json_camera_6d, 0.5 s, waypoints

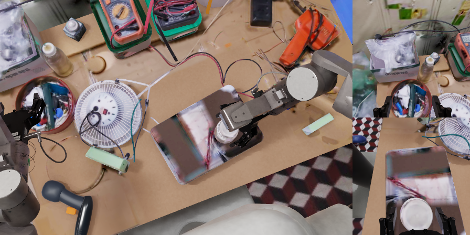R 124 27 984, -53 40 75, -41 -89 18, 70. L -335 -30 871, -21 -65 73, 96 -26 4, 70. Camera 1097, 0 -20 -98
{"right": {"position": [0.124, 0.027, 0.984], "rotation": [-0.740, 0.210, -0.639, -0.412, -0.893, 0.183], "gripper": 0.070}, "left": {"position": [-0.335, -0.030, 0.871], "rotation": [-0.165, -0.714, -0.680, 0.964, -0.264, 0.043], "gripper": 0.070}}

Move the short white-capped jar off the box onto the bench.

{"right": {"position": [0.124, 0.027, 0.983], "rotation": [-0.737, 0.213, -0.642, -0.416, -0.891, 0.181], "gripper": 0.039}, "left": {"position": [-0.335, -0.030, 0.871], "rotation": [-0.165, -0.714, -0.680, 0.964, -0.264, 0.043], "gripper": 0.000}}
